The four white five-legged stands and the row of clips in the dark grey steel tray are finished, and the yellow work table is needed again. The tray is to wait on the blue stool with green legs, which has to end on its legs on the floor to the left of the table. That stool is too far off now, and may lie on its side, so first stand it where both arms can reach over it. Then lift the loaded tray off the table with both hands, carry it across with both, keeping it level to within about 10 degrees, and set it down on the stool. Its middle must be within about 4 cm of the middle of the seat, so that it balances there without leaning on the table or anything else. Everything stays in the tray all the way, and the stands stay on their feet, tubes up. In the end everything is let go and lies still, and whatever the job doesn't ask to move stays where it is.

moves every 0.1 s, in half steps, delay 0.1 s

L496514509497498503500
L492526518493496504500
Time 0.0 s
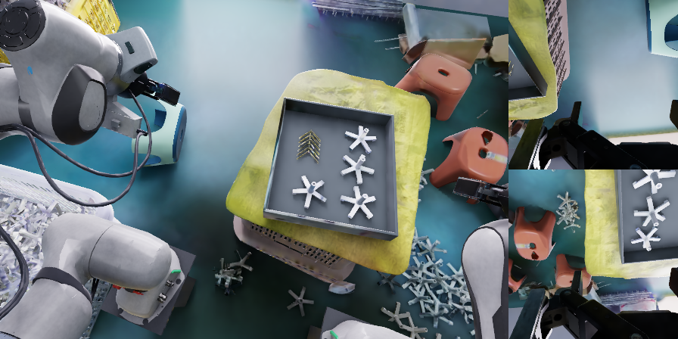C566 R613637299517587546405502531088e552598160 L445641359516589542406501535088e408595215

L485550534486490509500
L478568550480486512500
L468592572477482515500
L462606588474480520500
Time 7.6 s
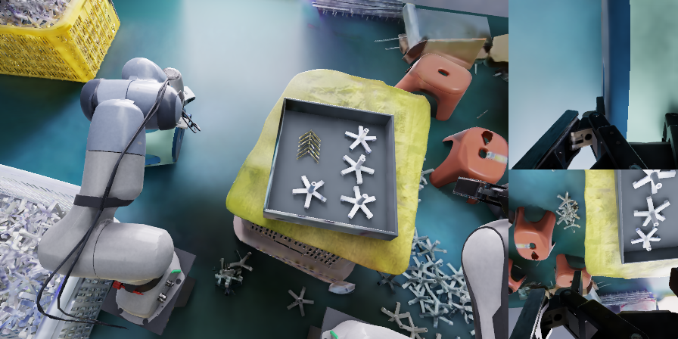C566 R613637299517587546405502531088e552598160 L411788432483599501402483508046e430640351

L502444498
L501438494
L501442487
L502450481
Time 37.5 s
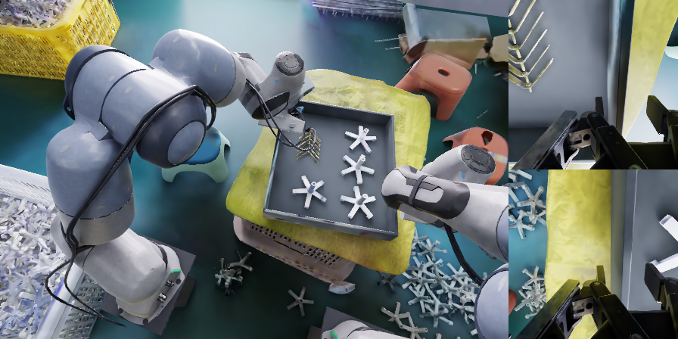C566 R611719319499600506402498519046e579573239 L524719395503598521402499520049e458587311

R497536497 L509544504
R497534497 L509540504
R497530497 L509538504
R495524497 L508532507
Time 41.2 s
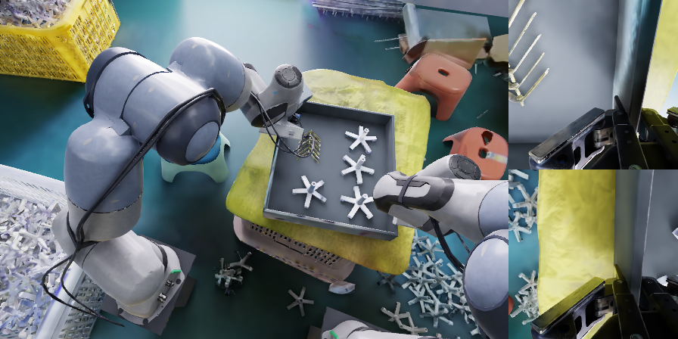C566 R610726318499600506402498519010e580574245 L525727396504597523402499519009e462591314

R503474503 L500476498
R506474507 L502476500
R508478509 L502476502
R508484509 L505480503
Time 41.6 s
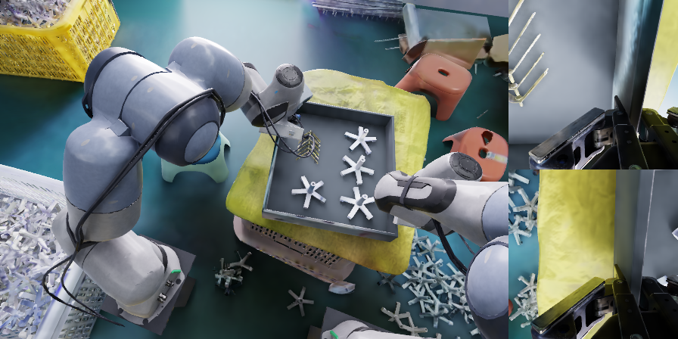C566 R609724317499600504402498518010e580574244 L524726396503597523402498519009e462591314

R506492507 L502484502
R503498503 L502492500
R502504502
R502506502
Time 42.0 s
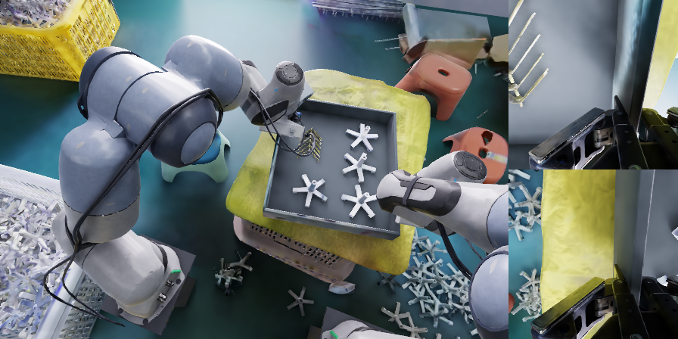C566 R610722318499600506402498518010e580573241 L525723396503597524402499519009e461590313

R503506503
R503506503
R503506503 L503500503
R501506504 L503500503
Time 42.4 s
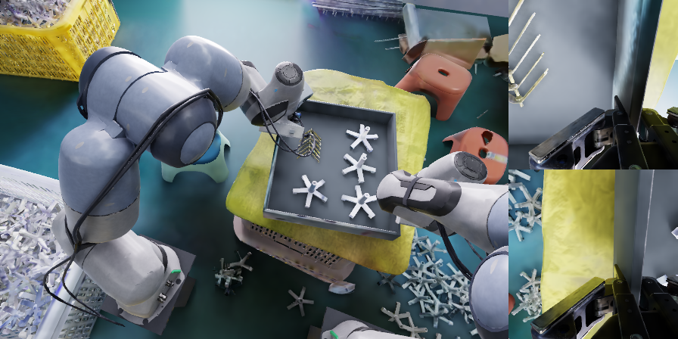C566 R610722318499600506402498518010e580573241 L524724395503597523402499519009e461590313

R501506504 L503500503
R501506504 L503500505
R501506504 L503500505
R501506504 L503500505
R499496504 L501490506
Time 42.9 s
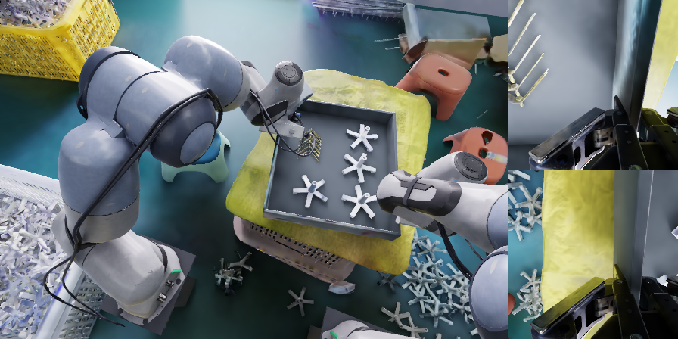C566 R610722318500600506402498519010e580573241 L524724395504597523402499519009e461590313

R497486505 L499480506
R489466506 L494460510
R483446508 L486444511
R460426513500500500490 L465428520500502502491
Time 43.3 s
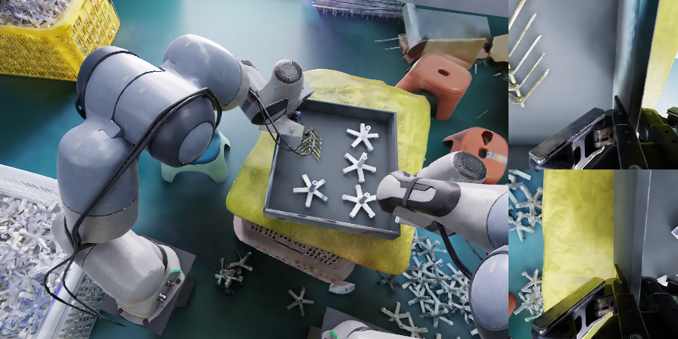C566 R610721318501600507402499520010e579573240 L525721396505597523402500520009e459588312

R436410516 L449420527
R404418519498504502490 L423434539500506502491
R379434520498506502490 L406452547500506502491
R365456521498506500490 L394476549500508502491
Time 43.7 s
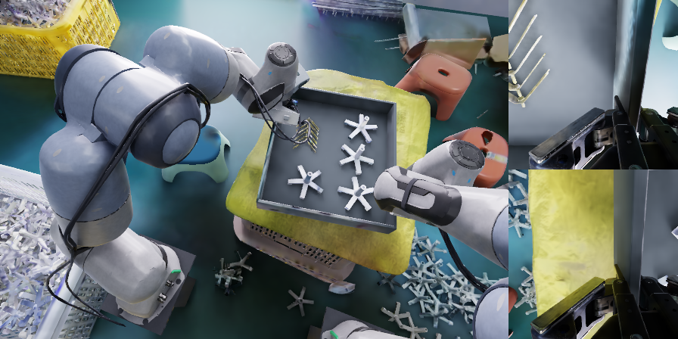C566 R601712322501600507403499523010e576571234 L518710402506597524403500523009e454585310

R361474520498506500490 L392496550498508502491
R363484517498508500490 L398506549498510502491
R368486516498508500490 L405508551500510500491
R373486519498508500490 L411506554500510500491
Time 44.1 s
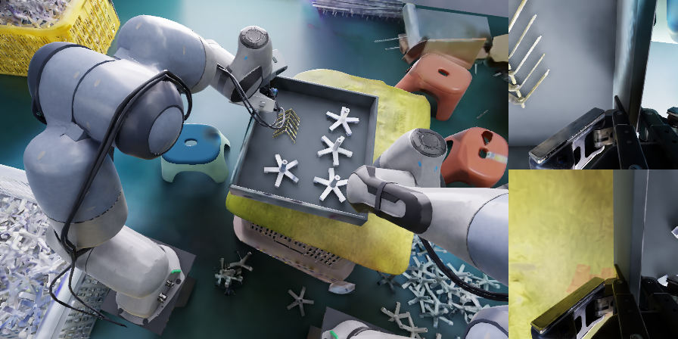C566 R583711326501600507404499528010e573571232 L503709410506597523404499527009e448583311

R376486523498508498490 L414506555502510498491
R377486528498508498490 L413506560502510498491
R377488535498508498490 L412506564502510498491
R375492537496508499490 L412508568502510500491
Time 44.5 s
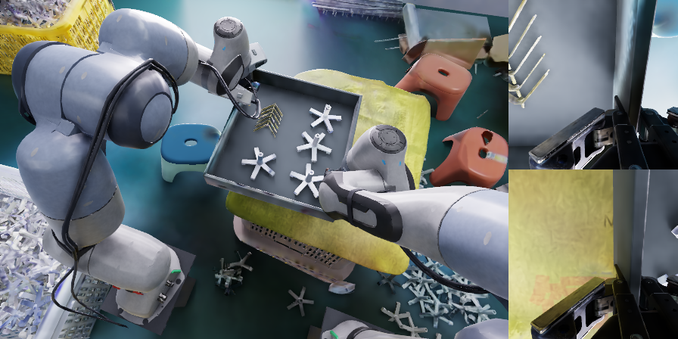C566 R561709328501600509406498534010e569571233 L487709417508597522406500534009e443583313

R374496541496508499490 L413508572502510500491
R374498543496508499490 L416510575502510500491
R373498546496508499490 L419512579502510500491
R373498546494508499490 L419514579502510500491
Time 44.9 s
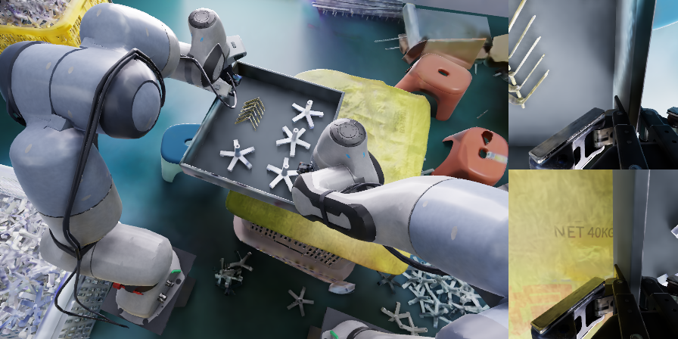C566 R545709332502600509408498538010e567572237 L475708424509597522408500538009e439584315

R373498546494510499490 L419514579500510498491
R371498546494510499490 L418514577500510498491
R371500546495510497490 L418514577498510498491
R368500545495510497490 L418514575498510498491
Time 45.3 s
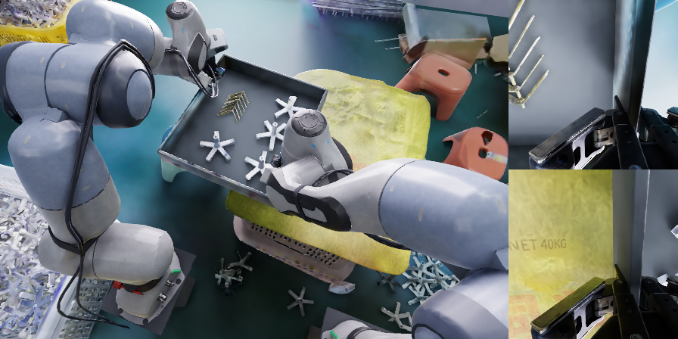C566 R524709337502600509410498544010e563575246 L460708434511597523410500545009e433587320

R368500545495510497490 L418516575498508498491
R368500545495508497490 L420516575498508498491
R369500547495508497490 L420516575498508498491
R369500547495508497490 L420516575498508498491
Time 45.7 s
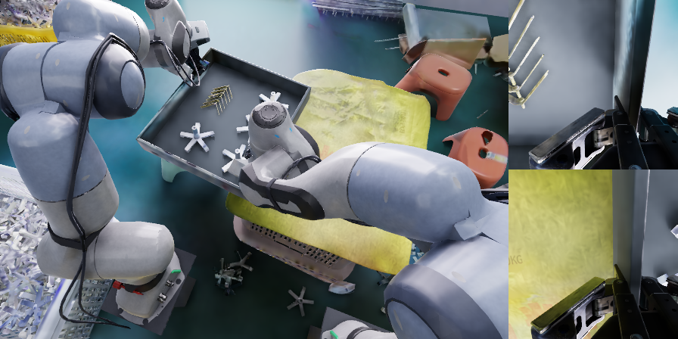C566 R507709341502600509413498549010e558578253 L448708441512597522413499549009e429590324

R367502547495510497490 L420518575498508498491
R367504547495510497490 L419520573498508498491e454556553
R367506547495510497490 L419524573497508497491e452562553
R367514549495508495490 L419532571497508497491
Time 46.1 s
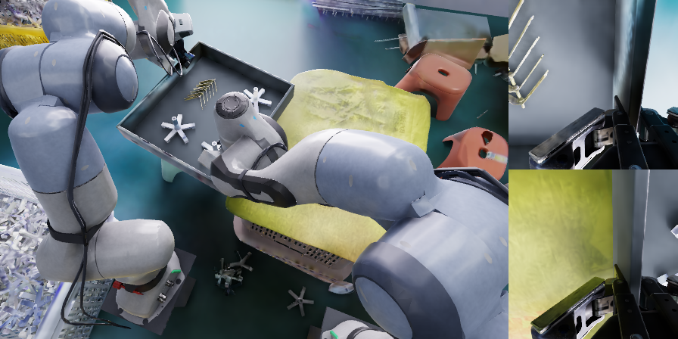C566 R486709346502600508416497555010e551585262 L434708450513597522416499555009e423595329

R367522549497508495490 L417538569498508498491
R369538549497508495490 L419552569498508498491
R374552550497508495490 L422566566498508498491
R385572547497506495490 L430588562496506499491
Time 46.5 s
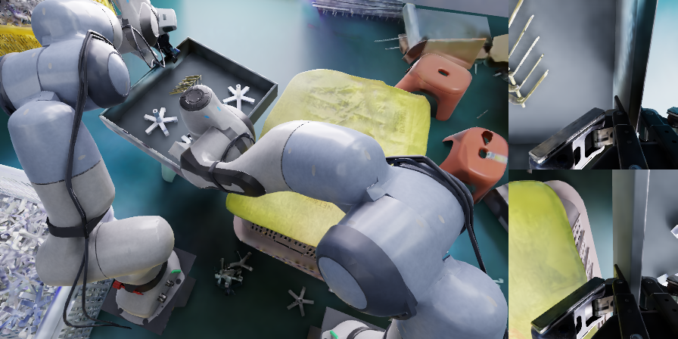C566 R468712351503600508419497559010e542595269 L422711458515596522420499559009e417602334

R395588545497506495490 L435604557496506499491
R414608539497504495490 L447624550496504499491
R428622534497502495490 L456636542
R449630527498500492490 L470646531496502499491
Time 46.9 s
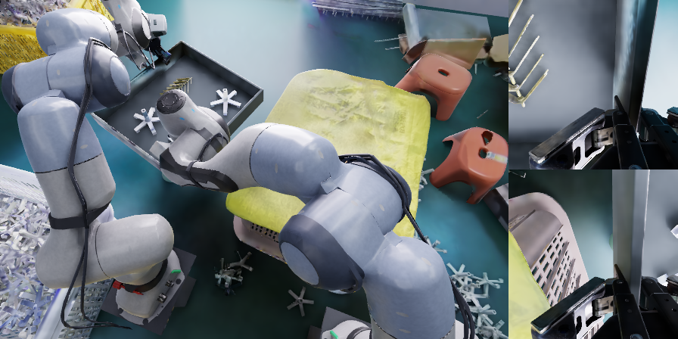C566 R455722355503600507422497562010e533607276 L413721463516596522422499562009e413612340

R462636523498500492490 L479652525
R476634520499498494490 L488648519
R485630516 L493644514
R490626512 L496640509
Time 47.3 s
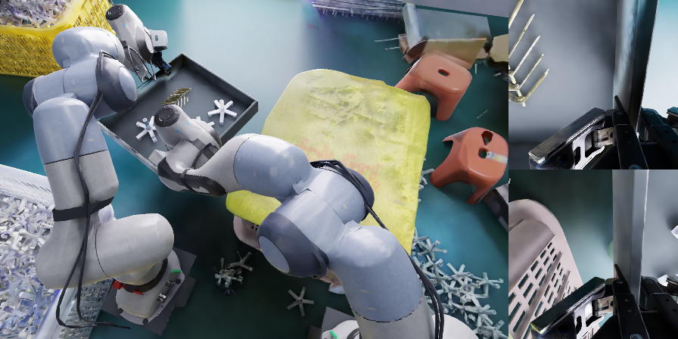C566 R450743357504600506423499564010e526623280 L410742466518596521423500564009e410627346

R494622511501496496490 L499638506
R494622510501496496490 L501638504
R493622508501496496490 L501640504495498503491
R493616506501496496490 L500636502495498505491
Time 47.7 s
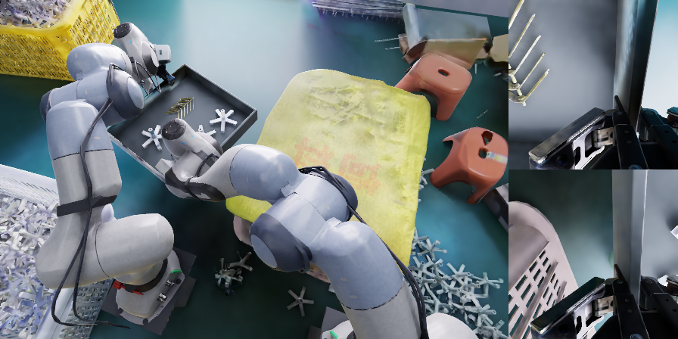C566 R450759357504600506423499564010e523635283 L410758466519596521422501563009e410640349

R493612506501496496490 L500632502495498505491
R493596506501496496490 L500618500497498505491
R493582506501496496490 L500602498497498507491
R495562503501494496490 L500584498497498507491
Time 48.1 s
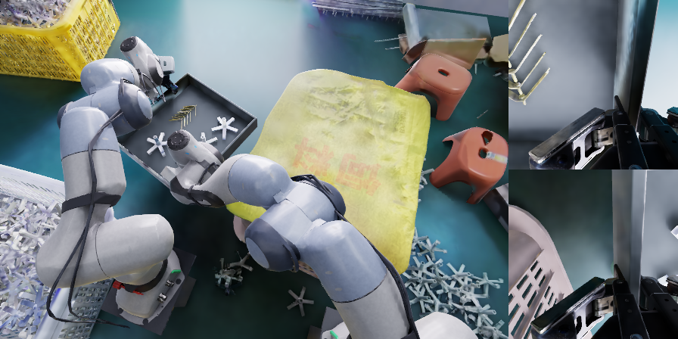C566 R450773357504600506423499564010e521646283 L410771467519596521422502563009e410651350

R497546503501494496490 L499568496495498507491
R497534503501494496490 L499558494495500507491
R498528500501494496490 L498554492495500507491
R498526498501494496490 L498554490493500508491
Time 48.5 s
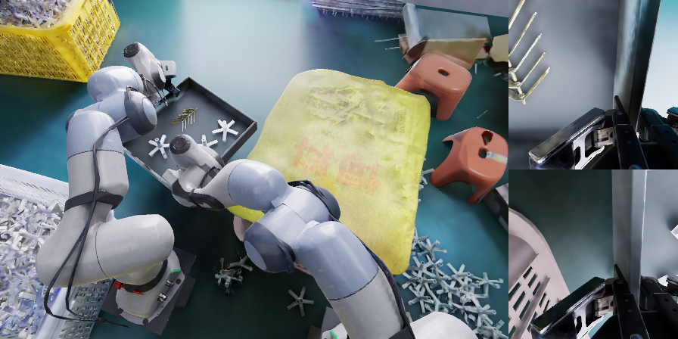C566 R449777358503600506424499565010e521651283 L410775468519596522422501563009e411657350

R499528494501494494490 L497554486493500506491
R499530494499494494490 L499556486493500506491
R500532492499494494490 L499558484493500508491
R500528492499494494490 L501554484493500508491
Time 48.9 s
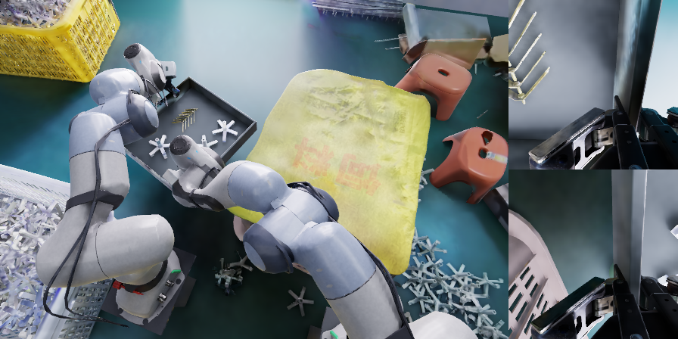C566 R449779359503600507424498565010e521653283 L410776469519595523422501563009e411660350

R502524491499494494490 L501550484493500508491
R502518491499494494490 L501546484493500508491
R502516491499494494490 L501542484493500508491
R502516491499494494490 L501542484493500508491
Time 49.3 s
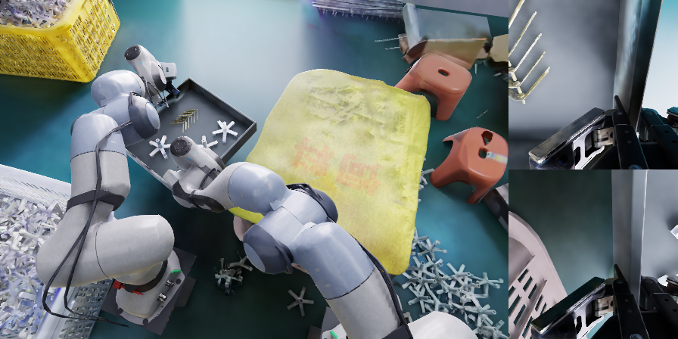C566 R449780359503600507424498565010e520655283 L410777469519595523422501563009e412662350

R502516491499494494490 L500542482493500506491
R502514491499494494490 L500540482493500506491
R503510495499494496490 L501532485493498506491
R502504500 L500520490495498503491
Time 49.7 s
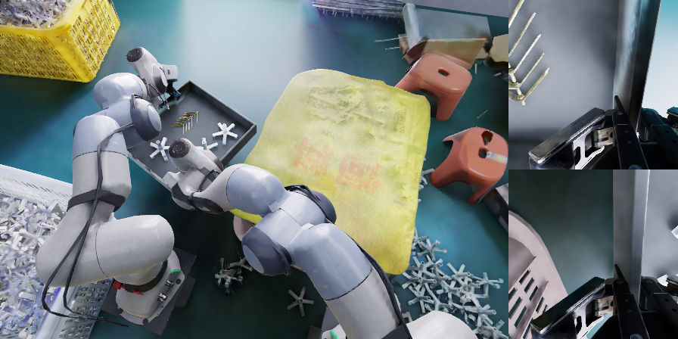C566 R449782357505600507423499564010e520656282 L410781467518596521422501563009e412664350

R503500503 L501508494
R505500503 L501508494
R504502501 L501506494
L503506493
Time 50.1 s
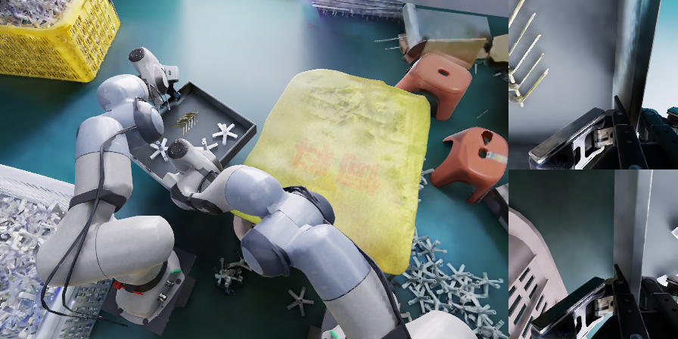C566 R449782358506600507422500562010e519656282 L410782468516597520422500563009e413666349

L503506493
L503506493
L503506493
L503506493
L503506493
L503506493
R500502500498502500536 L503506493500500498537
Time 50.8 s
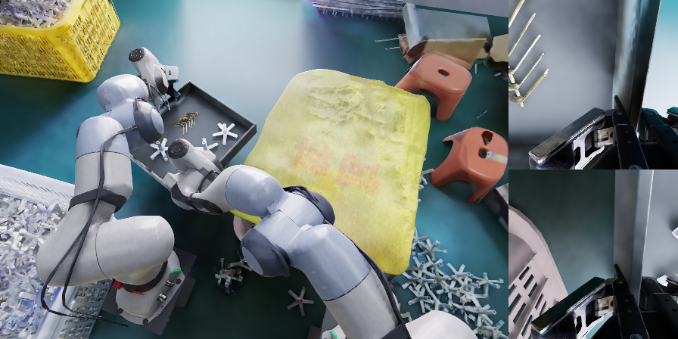C566 R449782358506600507421500562010e520656282 L410782468516597520422500562009e413666349

R500502500498502500536 L503506493500500498537
R500502500498502500536 L503506493500500498537
R504510489496502501525 L499504496500500500524
R509522476493502497513 L498504498502500500511
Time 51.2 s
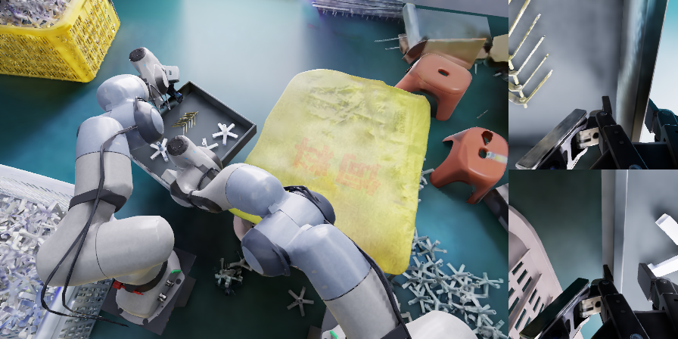C566 R448778362504599509422498562044e520657282 L411782467517597519422501563046e413666349

R510526469493500497500 L496502499
R508524472495500497500 L496502501
R505520476 L495500503
R501510485 L495498503
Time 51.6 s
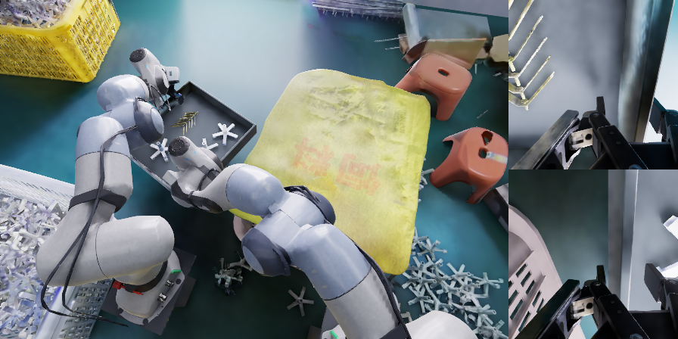C566 R449781359506600507422500562045e520657282 L411783466517597519422502563046e413666349

R497502495 L495498503
R496496501 L496498501
R497496503
R497496503
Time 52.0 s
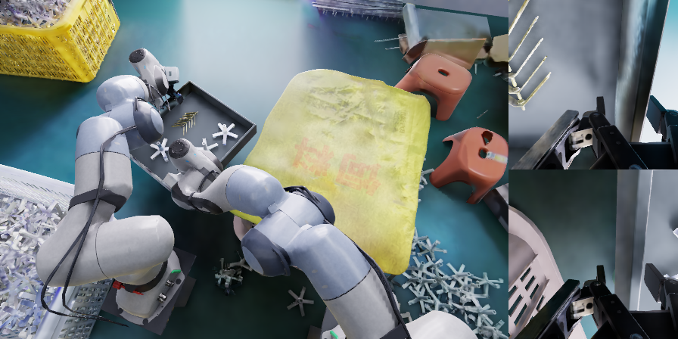C566 R449782357506600506421501562045e520657282 L410783467516597520422501562046e413666349

R498484502 L502486500
R500472502 L504474499
R502444502 L502446500
R504420499 L501420496
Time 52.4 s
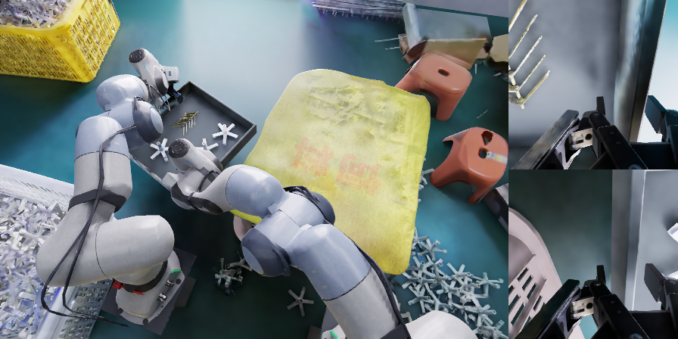C566 R449781358505600507421500562045e520655282 L410782467517596521422500562046e413664350

R507388496 L501390494
R511368494 L500368490
R518368490 L501370484
R526378486495504495500 L502382479
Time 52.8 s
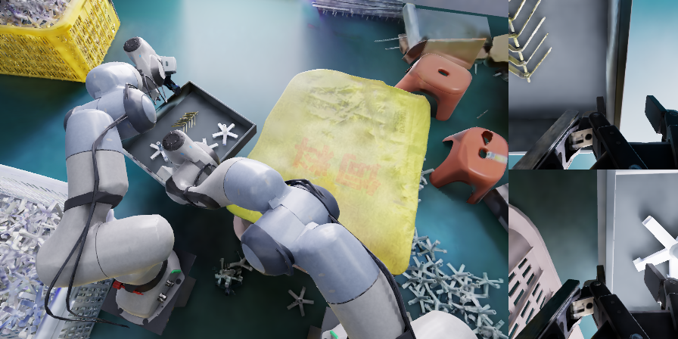C566 R446765360503600509421497561045e520644282 L410765470516596522422499563046e411651350

R530406485495504495500 L503412475494498499500
R528434486495504495500 L505438474494498499500
R526464486495502497500 L505468476493496497500
R522486487495502497500 L504486481493496497500
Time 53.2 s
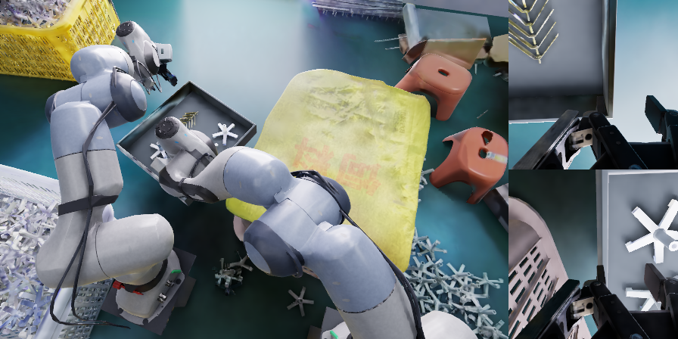C566 R447753359504600509421498562045e521634281 L410754469516596522423498564046e410639349

R518496490 L503496487493496497500
R515498493 L502500491495496497500
R513496495 L503498493495496497500
R512494497 L501496496
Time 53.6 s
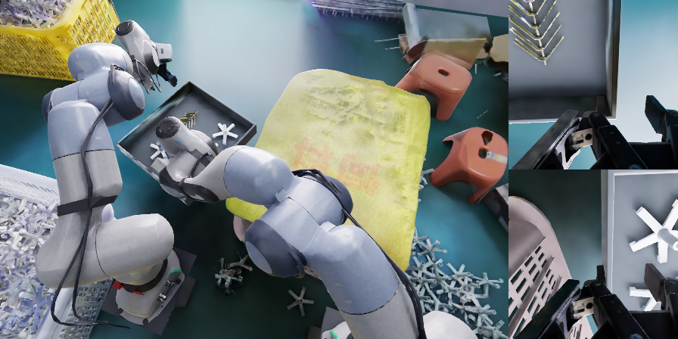C566 R448753358505600508421499562045e522632281 L410753467516596521423499564046e410637349

R509492496 L502496498
R507492496 L502494500
R505492495 L500494502
R503496495 L501496504
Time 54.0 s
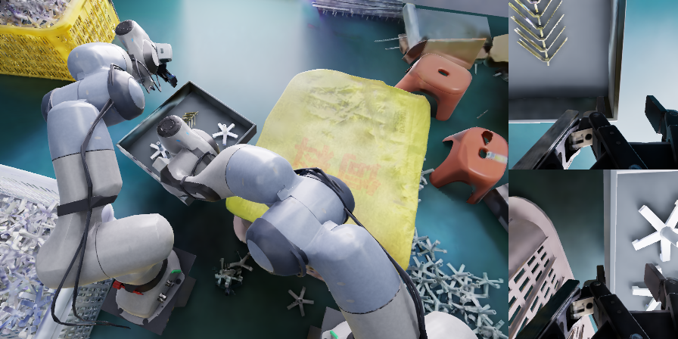C566 R449752358505600507422500562045e522631281 L410753466517597519422501563046e410636349

R502498498
hold
hold
hold
